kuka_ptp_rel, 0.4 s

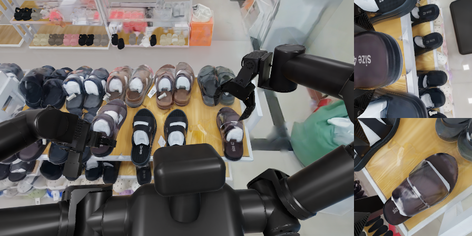R joints 14 -147 -14 -108 125 28 -67, 361 -198 178, -21 19 -96, -68 -73 0, 103. L joints -19 130 -13 -138 -30 -44 -27, 295 313 89, 28 -5 -96, 18 98 0, 85. Camera -40 19 845, 51 -2 -86, -4 -100 0

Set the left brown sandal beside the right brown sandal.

R: PTP_REL {A1 -5.45, A2 -3.31, A3 0.86, A4 -3.69, A5 -8.05, A6 -9.25, A7 1.11}
L: PTP_REL {A1 -3.30, A2 1.82, A3 0.87, A4 1.17, A5 1.88, A6 -3.09, A7 1.66}
L: GRIP(54.9)
